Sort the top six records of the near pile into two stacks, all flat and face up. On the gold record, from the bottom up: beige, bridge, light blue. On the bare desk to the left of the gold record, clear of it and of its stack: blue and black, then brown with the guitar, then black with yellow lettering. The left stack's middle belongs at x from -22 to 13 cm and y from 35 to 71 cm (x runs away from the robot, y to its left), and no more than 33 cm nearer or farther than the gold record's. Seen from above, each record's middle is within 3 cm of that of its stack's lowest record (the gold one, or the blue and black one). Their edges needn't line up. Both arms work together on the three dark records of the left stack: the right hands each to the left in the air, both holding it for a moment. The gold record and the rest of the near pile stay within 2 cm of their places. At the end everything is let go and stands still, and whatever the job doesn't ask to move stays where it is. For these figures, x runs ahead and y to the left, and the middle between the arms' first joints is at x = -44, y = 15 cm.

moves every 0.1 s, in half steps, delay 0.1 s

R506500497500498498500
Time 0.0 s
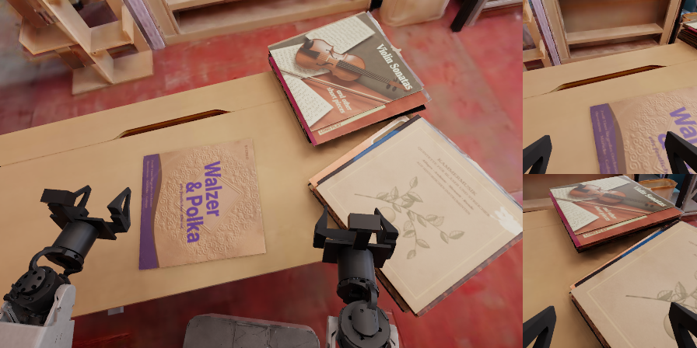C566 R524643292510538592599500489089e501629136 L401640306510536593599501489089e391629148

R506498495501494494500
R517498486502490486500
R530500477502486478500
R543500467501482470500
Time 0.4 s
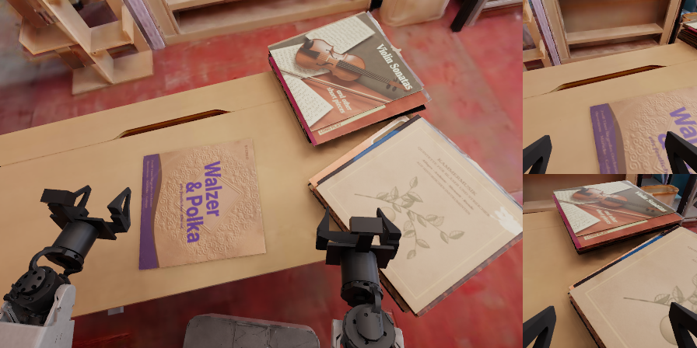C566 R526642291508536593600496493089e505628134 L401640306510536593599501489089e391629148

R549500465503480468500
R552498462504478465500
R552500460504476463500
R550502458502476464500
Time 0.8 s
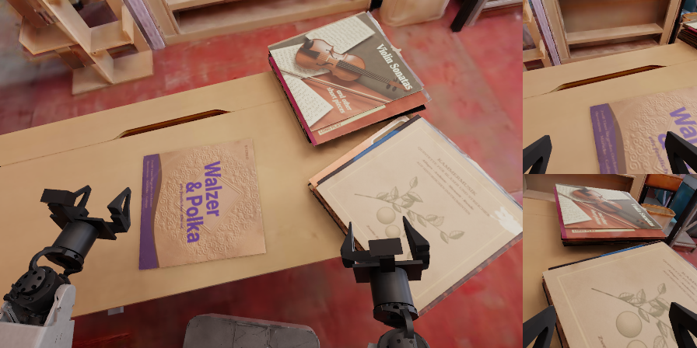C566 R536641285504530595597475504089e521622126 L401640306510536593599501489089e391629148

R548506459502476464500
R548506461502476464500
R548506461502476466500
R550504460502476466500
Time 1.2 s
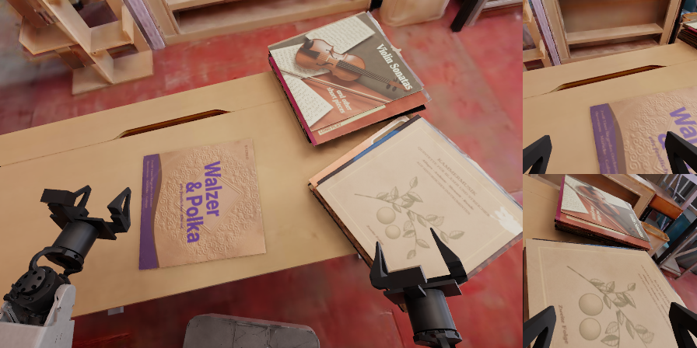C566 R547640277496526596586452517089e535613118 L401640306510536593599501489089e391629148

R548506461502478466500e537460474
R546506459500478466500e522468478
R548506461503478468500
R546504461503478468500
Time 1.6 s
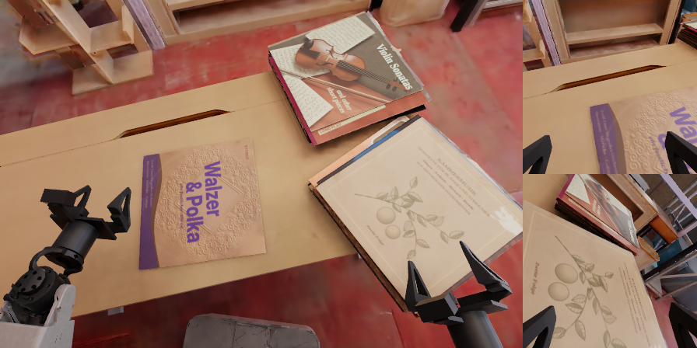C566 R558639270488525596569432526089e543605113 L401640306510536593599501489089e391629148

R550508460502478466500e509482487
R552502462502478464500e491498491
R551504464505480467500
R543510467505480469500
